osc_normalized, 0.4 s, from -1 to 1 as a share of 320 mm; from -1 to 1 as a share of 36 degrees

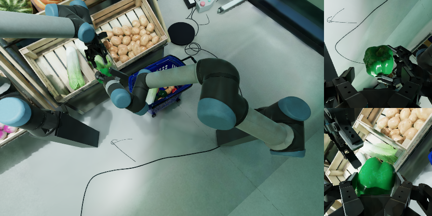R 239 267 696, 71 47 -53, -5 -71 -70, 65. L 289 295 722, -78 -25 -58, -15 -82 55, 85. Camera -221 -29 1475, 33 -1 -94, -1 -100 0

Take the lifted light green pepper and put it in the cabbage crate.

[0.095, 0.028, 0.072, 0.000, 0.000, 0.000, 0.41, 0.000, -0.001, 0.000, 0.000, 0.000, 0.000, -1.00]
